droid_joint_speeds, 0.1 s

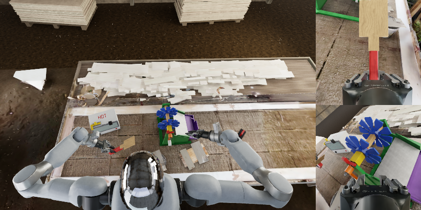R joints -1 -3 -60 107 85 -25 -35, 412 -287 241, 41 69 -60, 54 -71 -45, 36. L joints 31 -12 32 -98 -35 14 63, 339 239 124, -8 -63 -77, -97 -12 20, 22. Camera -109 -34 1412, 54 -3 -84, -4 -100 2

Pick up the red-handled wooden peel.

[-0.04, 0.01, -0.05, 0.19, -0.13, 0.29, -0.10, 0.63, 0.01, -0.20, -0.03, 0.07, -0.23, -0.11, 0.11, 1.00]
